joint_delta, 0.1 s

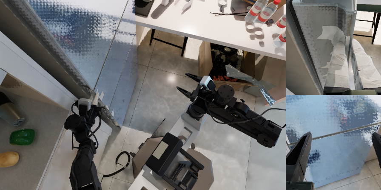R joints 2 10 -12 7 -1 1, 129 -324 44, 99 3 -14, 3 -100 -2, 72. L joints -33 124 -66 -47 -28 9, 412 -50 10, 44 -88 -21, -90 -44 -2, 10. Camera 90 31 808, 18 -25 -95, -81 -59 0

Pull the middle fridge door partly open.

R512617382571511497482 L482489521493507495490
